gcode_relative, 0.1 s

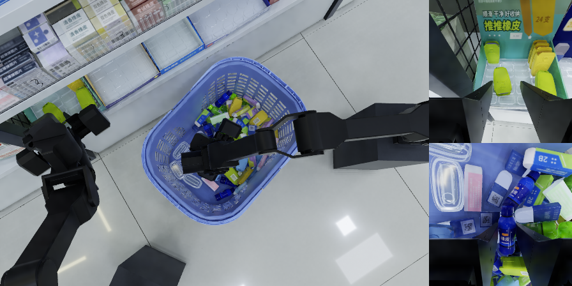R 239 0 43, 31 -16 -94, 47 -83 30, 22. L 434 299 357, 84 8 -53, 8 -100 -2, 39. Camera 121 85 1058, 13 -8 -99, -53 -85 0

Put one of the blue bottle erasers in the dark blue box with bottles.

T1 G91 G1 X-0.5 Y0.7 Z0.1 A0.2 B0.0 C0.0 S13.1
T2 G91 G1 X-23.0 Y-15.1 Z5.4 A-0.1 B4.5 C-4.2 S39.7
